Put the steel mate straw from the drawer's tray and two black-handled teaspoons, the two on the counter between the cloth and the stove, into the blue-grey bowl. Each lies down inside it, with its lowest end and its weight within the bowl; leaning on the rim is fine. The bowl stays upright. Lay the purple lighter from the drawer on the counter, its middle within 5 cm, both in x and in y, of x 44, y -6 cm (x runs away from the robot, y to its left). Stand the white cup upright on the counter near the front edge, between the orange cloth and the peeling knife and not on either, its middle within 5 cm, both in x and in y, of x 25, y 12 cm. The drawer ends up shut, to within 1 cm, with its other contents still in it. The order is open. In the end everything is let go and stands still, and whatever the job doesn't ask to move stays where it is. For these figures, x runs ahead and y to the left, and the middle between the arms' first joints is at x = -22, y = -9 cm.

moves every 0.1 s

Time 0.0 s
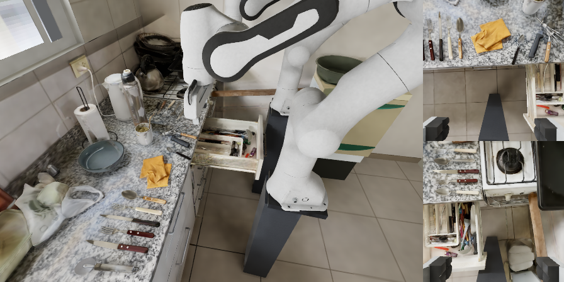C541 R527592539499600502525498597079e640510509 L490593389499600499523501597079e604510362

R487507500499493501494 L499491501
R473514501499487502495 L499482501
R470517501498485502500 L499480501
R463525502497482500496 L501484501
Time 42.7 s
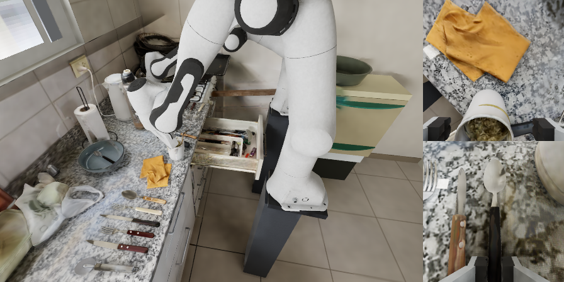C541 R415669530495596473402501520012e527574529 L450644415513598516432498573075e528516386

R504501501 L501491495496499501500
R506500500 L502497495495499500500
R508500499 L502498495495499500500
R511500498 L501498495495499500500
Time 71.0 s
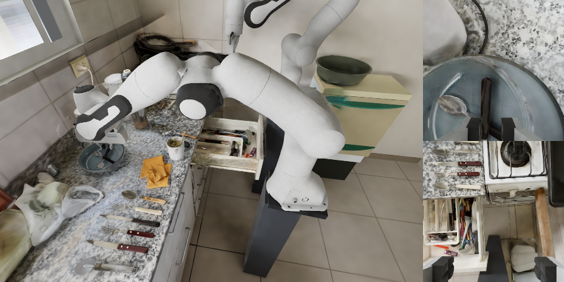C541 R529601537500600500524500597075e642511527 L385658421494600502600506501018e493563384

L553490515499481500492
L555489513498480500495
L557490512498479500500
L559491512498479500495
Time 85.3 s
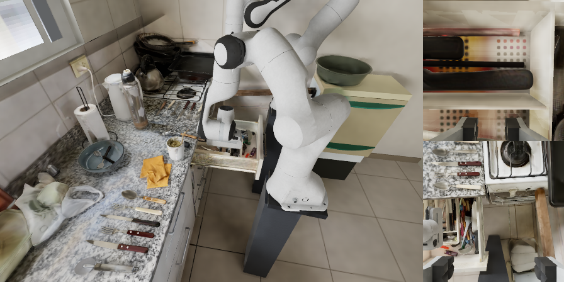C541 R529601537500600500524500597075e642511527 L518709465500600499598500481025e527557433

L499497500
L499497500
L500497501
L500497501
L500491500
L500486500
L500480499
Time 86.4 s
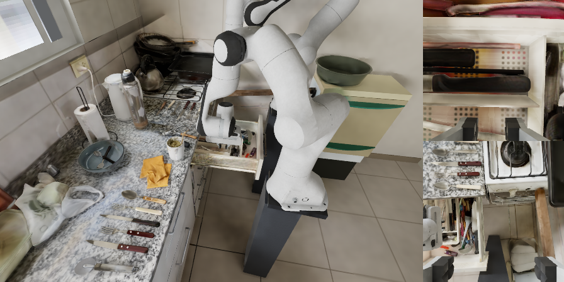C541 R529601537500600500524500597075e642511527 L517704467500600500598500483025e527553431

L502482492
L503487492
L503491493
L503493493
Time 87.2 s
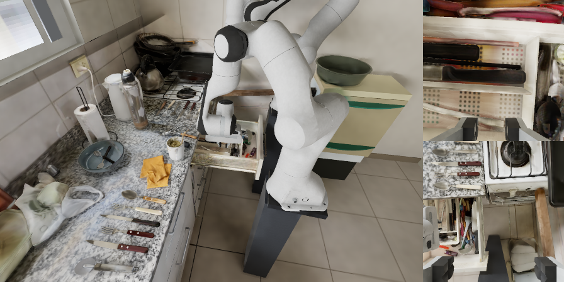C541 R529601537500600500524500597075e642511527 L517700465500600500599500489025e527549429

L492492500500472500500
L495495501500471500496
L497497502500470500500
L498499502500470500495
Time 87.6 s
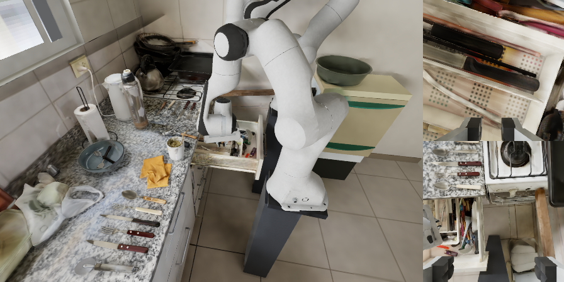C541 R529601537500600500524500597075e642511527 L514698465500600500599500517018e527547428

L498499503500470500496
L498499503500470501495
L498499503500470501495
L497499504500470501496
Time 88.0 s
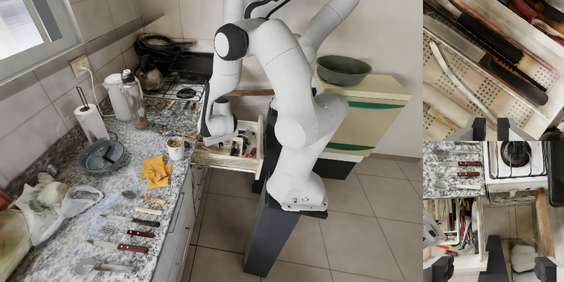C541 R529601537500600500524500597075e642511527 L513699465501600500590499544009e527547428

L497499505500471501500
L497499506500471501495
L496500506500470501500
L494500506499470502500
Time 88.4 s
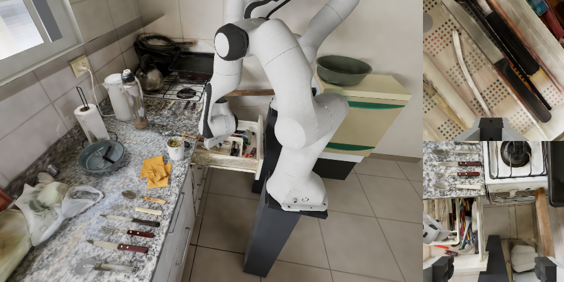C541 R529601537500600500524500597075e642511527 L512698465502600500574499568000e527547428

L493501507499470502500
L491501508498471502500
L489501509498471503500
L487502510498472503500
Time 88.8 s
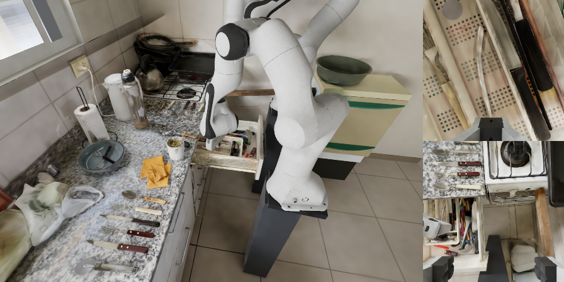C541 R529601537500600500524500597075e642511527 L510698465502600499552500586000e528547429

L487502511498474503500
L487502510498478503500
L487503509498479503500
L486504509498479503500
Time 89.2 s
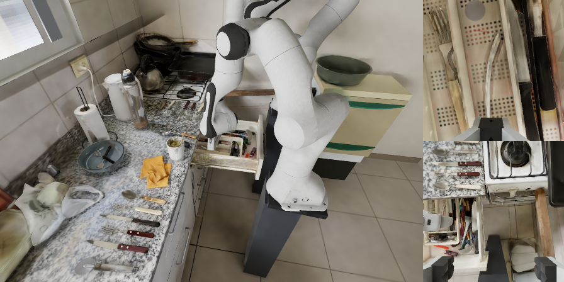C541 R529601537500600500524500597075e642511527 L507698466502600498532501595000e529547429

L487504509499480503500
L490504508499486503515
L492505508499491503515
L494505507499495503511
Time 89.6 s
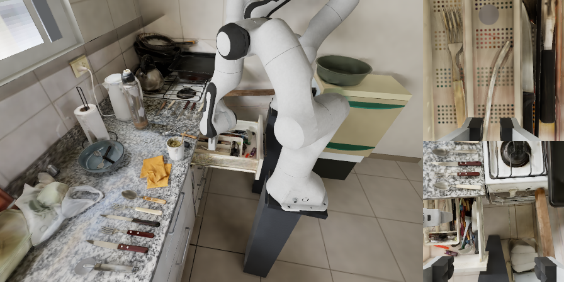C541 R529601537499600500524500597075e642511527 L506698467502600498521502598015e529547430

L495505507499496503500
L495505507499497503500
L495505507499497503500
L496505507499498503500
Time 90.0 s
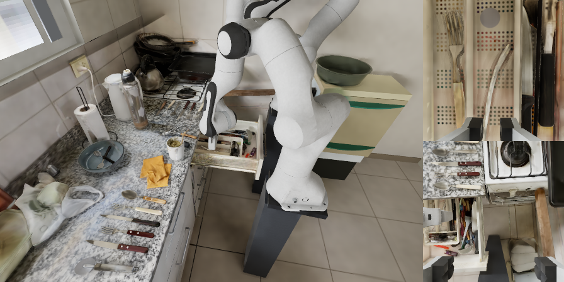C541 R529601537499600500524500597075e642511527 L505698468501600497518503598015e530547430

L497506505
L498507503
L499507500
L499506499
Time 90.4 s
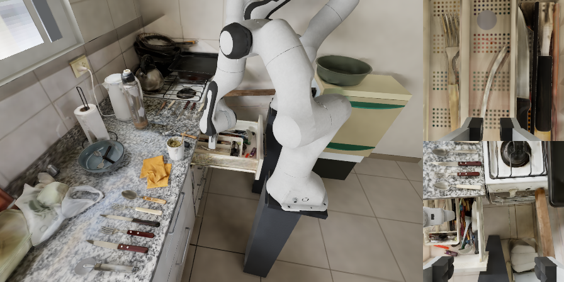C541 R529601537499600500524500597075e642511527 L505699469499600496518504598015e532548432

L498503498
L499500500
hold
L500498501
L500498500
L500498500
L500498500
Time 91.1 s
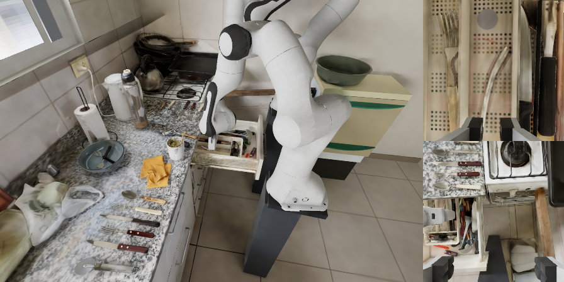C541 R529601537499600500524500597075e642511527 L504700469499600496518504598015e531549432

L501498499
L501498499
L501498499
L502498499
L502498499
L502498499
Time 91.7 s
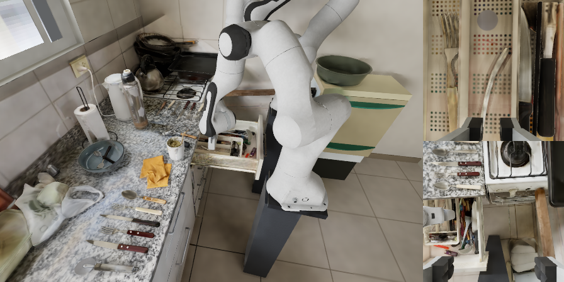C541 R529601537499600500524500597075e642511527 L504700469499600496517504598015e531549432

L494498499498501500500
L485498499496501500500
L485498500496501500500
L487498500496501500500
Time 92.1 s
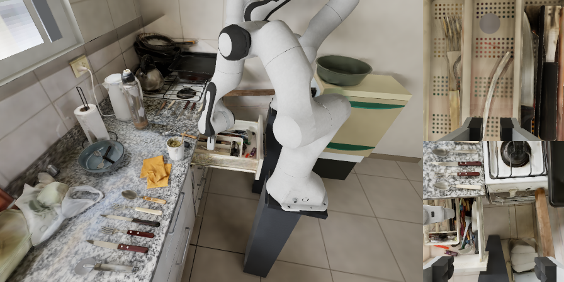C541 R529601537499600500524500597075e642511527 L502700469499600495516505599015e531549432

L491498501497501500500
L494499500498502500500
L495503500498502500500
L495508500498502500500
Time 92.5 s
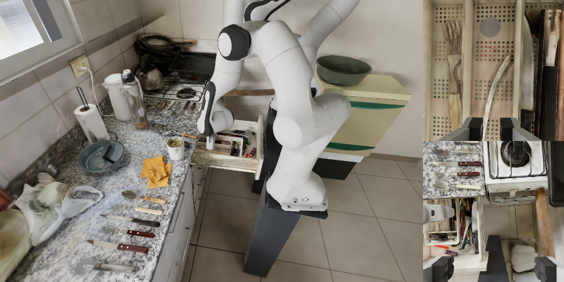C541 R529601537499600500524500597075e642511527 L502699469499600495516505599015e530549432

L495512500
L496516500
L496519500
L495522500
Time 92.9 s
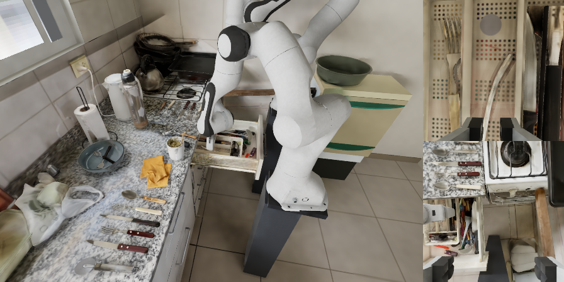C541 R529601537499600500524500597075e642511527 L502701468500600494516506598015e530550432

L495520499
L494519498
L494515498
L493511500
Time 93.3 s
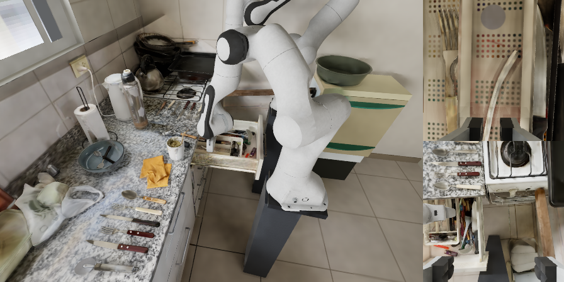C541 R529601537499600500524500597075e642511527 L502704467500600493516507598015e529553433

L494509501
L494507502
L495509502
L495511502
L496512501
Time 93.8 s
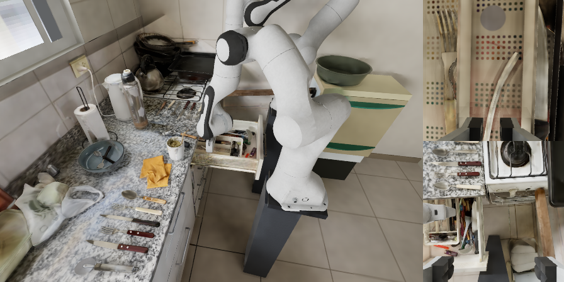C541 R529601537499600500524500597075e642511527 L501705467500600493517507598015e529554433

L496513501
L496512501
L496512501
L500500500500500500500
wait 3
L500499501
L500498502
L499498502
L499498503
L498498503500500501500
L496499503501501502500
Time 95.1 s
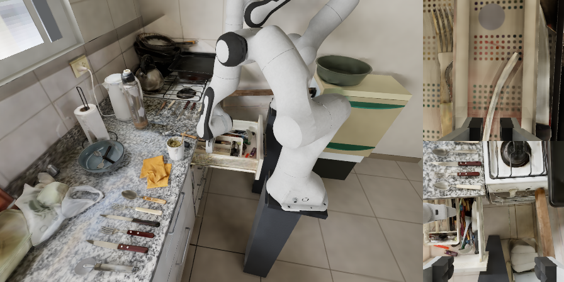C541 R529601537499600500524500597075e642511527 L501706468500600494517506598015e529555434

L494499503501501503500
L492500502501502505500
L491502502501503506500
L491503502501503506500
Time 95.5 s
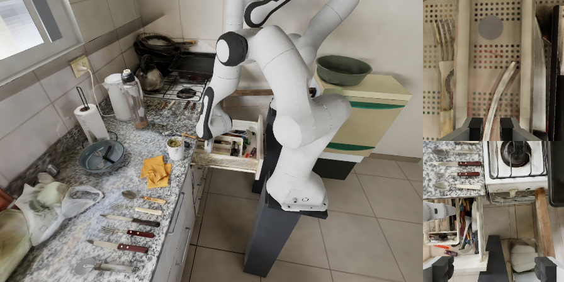C541 R529601537499600500524500597075e642511527 L498705468497600495517505598015e529555434

L493504502501504506500
L493506502501504507500
L495506501500503505500
L497506501500503504500
